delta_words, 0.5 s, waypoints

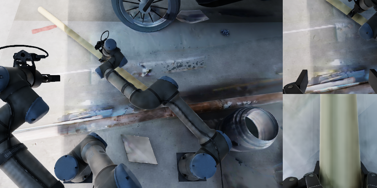R -256 1221 810, -29 93 24, 65 0 76, 52. L -398 723 375, 0 88 48, 100 -1 1, 88. Camera 1254, 3 92 39, 100 -3 0

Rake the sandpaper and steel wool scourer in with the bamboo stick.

R right 4 down 5 near 42 ccw 14 close 40
